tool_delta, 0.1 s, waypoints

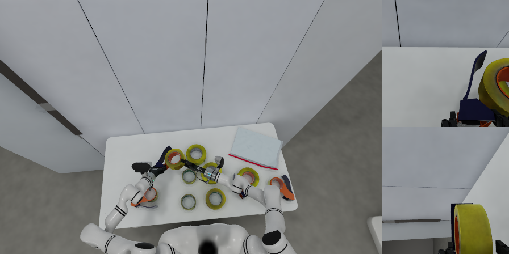R -57 1230 376, -87 21 44, 21 98 -5, 61. L -205 1241 356, 19 77 60, 98 -21 -4, 51. Camera 1397, -1 90 45, 100 2 0

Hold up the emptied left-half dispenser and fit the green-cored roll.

R510515431494510516469 L501500500500500501459
